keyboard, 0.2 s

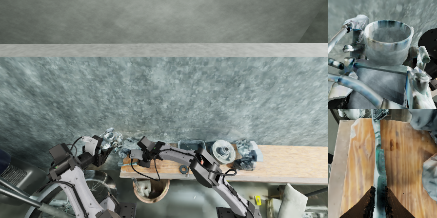R -171 846 343, -58 82 -1, -1 0 100, 14. L -297 620 329, 42 49 76, 89 -4 -46, 54. Camera 869, -2 73 69, 100 2 0

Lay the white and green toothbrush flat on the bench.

R> f5 w1 x14 L> x40
